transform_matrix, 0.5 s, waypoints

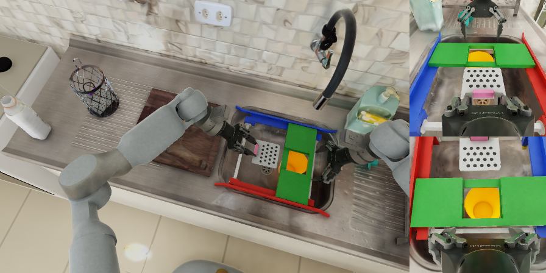R 556 -182 132, 0 33 -94, 100 -3 -1, 102. L 556 25 146, 0 -78 -62, -100 -1 1, 40. Camera 173 102 1025, 40 11 -91, 27 -96 0
right matrix: 0.028 1.000 -0.002 0.556 0.944 -0.026 0.329 -0.182 0.329 -0.011 -0.944 0.132; gripper: 0.102
left matrix: 0.015 -1.000 -0.005 0.556 -0.621 -0.006 -0.784 0.025 0.784 0.015 -0.621 0.146; gripper: 0.040

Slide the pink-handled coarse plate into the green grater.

right matrix: 0.010 1.000 -0.001 0.557 0.948 -0.009 0.320 -0.184 0.320 -0.004 -0.948 0.123
left matrix: -0.006 -1.000 -0.003 0.559 -0.645 0.006 -0.764 0.022 0.764 -0.003 -0.645 0.143; gripper: 0.000
